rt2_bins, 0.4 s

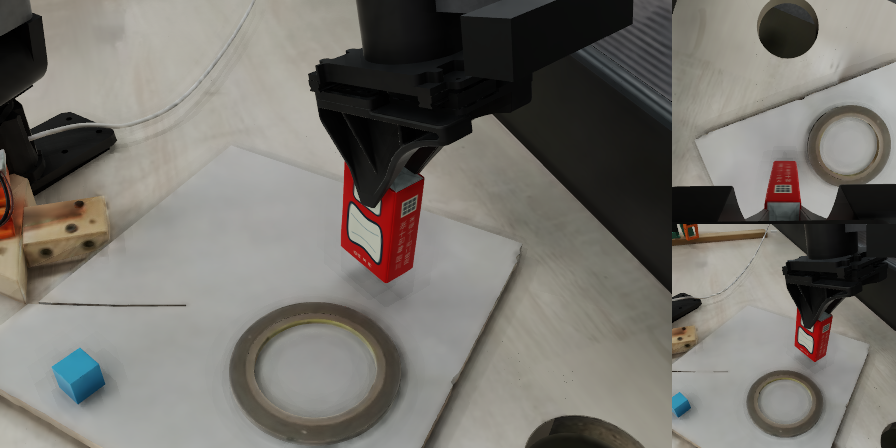R 328 65 97, 26 -9 -96, -29 -96 1, 20. Camera 490 -256 358, -40 66 -64, 85 53 1

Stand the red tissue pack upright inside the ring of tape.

0 134 87 125 128 129 139 231
